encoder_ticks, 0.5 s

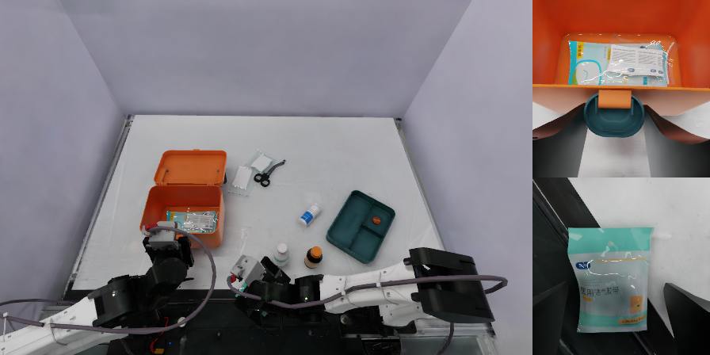R joints 86 85 38 -7 19 23, 67 12 26, 37 53 -76, 83 -56 1, 86. L joints -62 21 15 -31 -57 -34, 186 232 106, 94 0 -33, 1 -100 2, 49. Camera -96 9 839, 56 -2 -83, -2 -100 2
3028,3010,2477,1973,2263,2312,86,1338,2286,2214,1691,1404,1658,49

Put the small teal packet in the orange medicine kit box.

3030,3040,2456,2030,2263,2315,86,1339,2287,2214,1683,1407,1669,5
